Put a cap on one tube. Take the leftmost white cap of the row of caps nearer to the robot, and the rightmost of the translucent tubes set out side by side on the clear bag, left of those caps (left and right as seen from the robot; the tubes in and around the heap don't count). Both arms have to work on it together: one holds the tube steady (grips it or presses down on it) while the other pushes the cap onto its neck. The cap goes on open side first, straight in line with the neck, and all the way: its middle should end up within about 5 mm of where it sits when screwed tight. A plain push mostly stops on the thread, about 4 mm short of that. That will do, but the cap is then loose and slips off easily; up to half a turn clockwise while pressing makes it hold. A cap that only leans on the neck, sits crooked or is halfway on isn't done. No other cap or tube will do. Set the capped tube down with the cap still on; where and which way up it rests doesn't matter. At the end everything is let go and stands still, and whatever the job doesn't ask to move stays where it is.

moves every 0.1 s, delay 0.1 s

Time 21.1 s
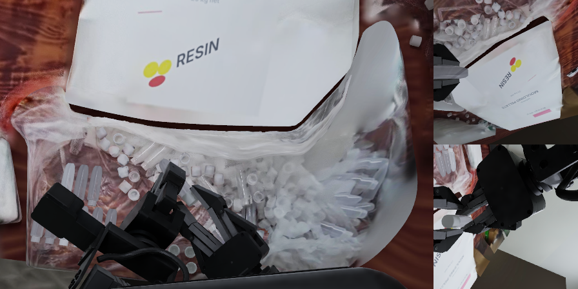C576 R488681278436501577572466560028e582650184 L482681286519562576555429544018e449646161

L496500502
L497500501
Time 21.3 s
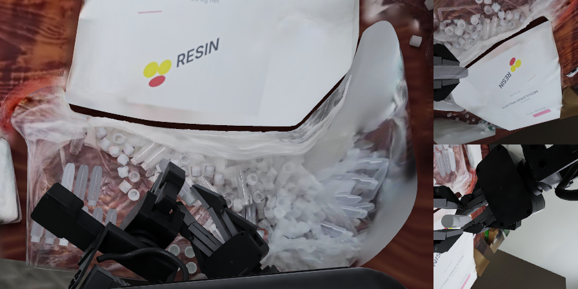C576 R488681278436501577572466560029e582650184 L482681286519562576555429545018e449646161

L498500501
R507500494 L492505503499504504490
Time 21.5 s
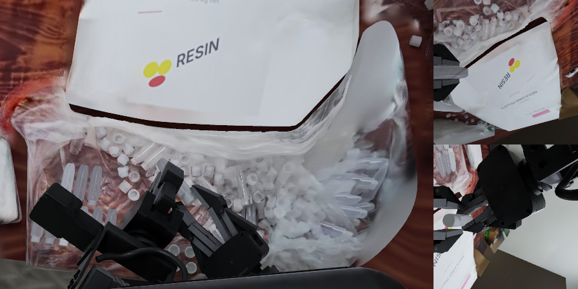C576 R488681278436501577572466560029e583650184 L482681286518562576555429545018e448646161

R513500488 L485509504497508508490
R525501485 L479515501497513514490e447510523
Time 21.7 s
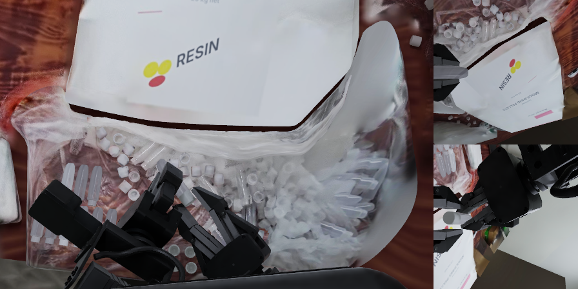C576 R489681276436500577572466560029e584649183 L480683286520564574559432544018e445647163

R534500486 L477520497496516518490e436506525
R539501490 L480524492495519520490
